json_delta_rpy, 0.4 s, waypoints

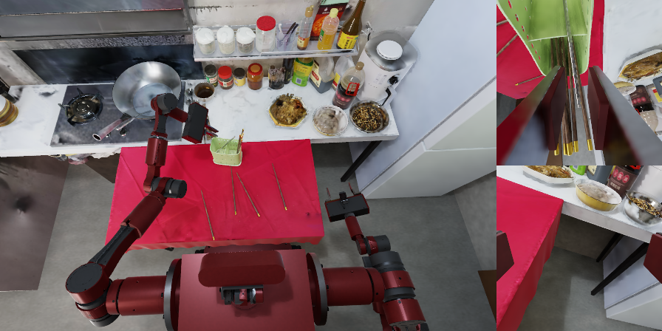R 386 -423 131, 92 0 -40, 13 -95 28, 92. L 651 124 215, -3 -65 -76, 97 -20 12, 15. Camera 18 -21 1273, 40 0 -92, -4 -100 -2

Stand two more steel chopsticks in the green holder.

{"right": {"position": {"x": 0.0, "y": 0.2, "z": -0.1}, "rotation": {"roll": 0.0, "pitch": -0.1, "yaw": 0.0}}, "left": {"position": {"x": 24.6, "y": 52.2, "z": -45.1}, "rotation": {"roll": 20.2, "pitch": -12.1, "yaw": -19.2}}}
